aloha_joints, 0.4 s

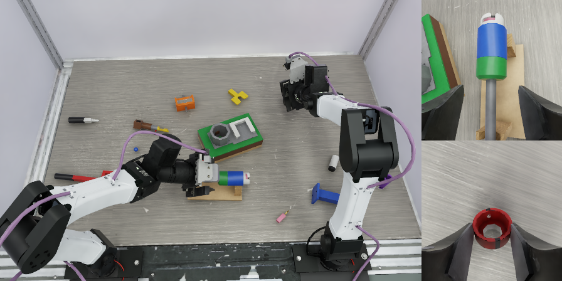R joints 3 114 71 1 -9 -15, 508 -264 55, 74 20 -65, 33 -94 9, 41. L joints -44 76 34 8 33 41, 206 9 105, 12 -87 -47, -95 4 -30, 64. Camera -182 16 959, 51 -1 -86, -3 -100 -1
[-0.761, 1.333, 0.598, 0.131, 0.584, 0.722, 0.73, 0.044, 1.985, 1.246, 0.024, -0.161, -0.269, 0.47]

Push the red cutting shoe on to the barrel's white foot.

[-0.761, 1.333, 0.598, 0.131, 0.584, 0.722, 0.73, 0.123, 1.871, 1.238, -0.293, -0.151, -0.354, 0.35]
